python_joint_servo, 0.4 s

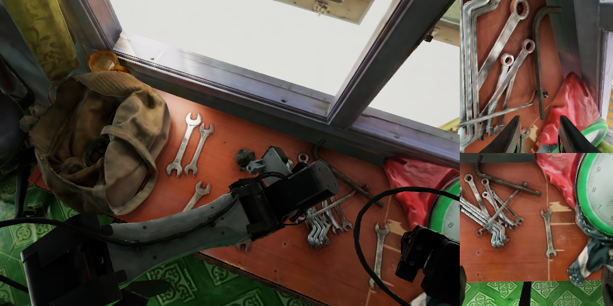R joints -14 76 97 -84 -5 -11, 267 -281 317, 46 -2 -89, -3 -100 1, 98. L joints -46 109 76 -14 -9 -107, 369 -120 120, 58 -37 -72, 67 -28 68, 28. Camera 147 -20 767, 33 12 -94, 34 -94 0
right.servo_j([-0.238, 1.322, 1.700, -1.473, -0.088, -0.193])
right.gripper.move(0.098)
left.servo_j([-0.805, 1.907, 1.326, -0.243, -0.163, -1.873])
left.gripper.move(0.028)

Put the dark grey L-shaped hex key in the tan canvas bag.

left.servo_j([-0.828, 2.128, 1.612, -0.363, -0.189, -1.921])
